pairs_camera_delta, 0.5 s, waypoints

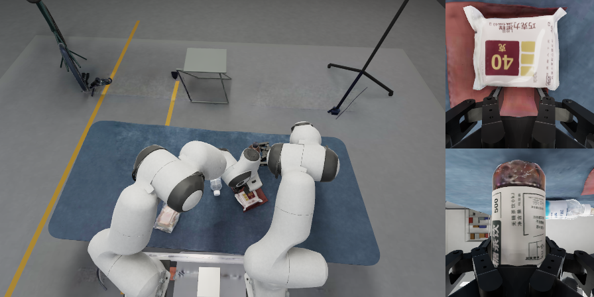R 157 35 1263, -98 10 19, -2 83 -56, 63. L 101 209 1236, -5 57 82, -88 37 -31, 42. Camera 1162, 3 -56 -83

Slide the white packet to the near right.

R: position x=+0 y=+7 z=+7 rotation rx=-0.1 ry=+0.7 rz=-0.6 grip=-33 | L: position x=+20 y=+60 z=-42 rotation rx=+0.4 ry=+0.9 rz=-1.1 grip=-1
